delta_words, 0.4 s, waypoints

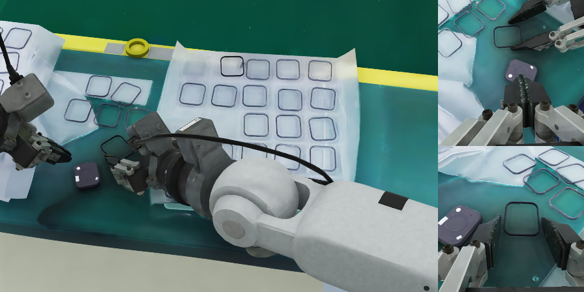R -138 804 625, -57 53 63, 74 -1 67, 44. L -203 749 573, 42 84 34, 63 -1 -77, 0. Camera 797, 0 78 62, 100 0 0

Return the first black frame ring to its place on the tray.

R tipaway 0 close 16 L right 0 tipaway 0
